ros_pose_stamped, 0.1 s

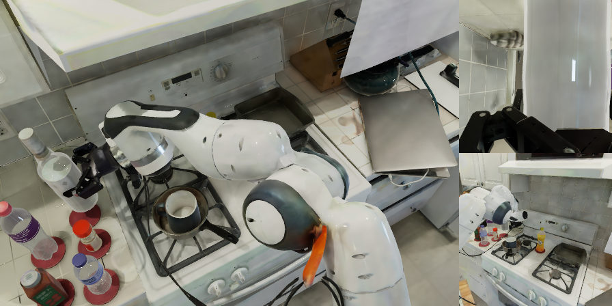R 573 597 183, -11 92 -37, -99 -14 -5, 81. Camera -4 260 959, 60 -11 -79, -18 -98 0
pose: {position: {x: 0.5727, y: 0.5966, z: 0.1832}, orientation: {x: -0.634, y: 0.532, z: 0.411, w: 0.382}}
gripper: {position: 0.0811}

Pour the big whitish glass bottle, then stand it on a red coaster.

pose: {position: {x: 0.5688, y: 0.6096, z: 0.1542}, orientation: {x: -0.611, y: 0.528, z: 0.447, w: 0.384}}
gripper: {position: 0.0407}
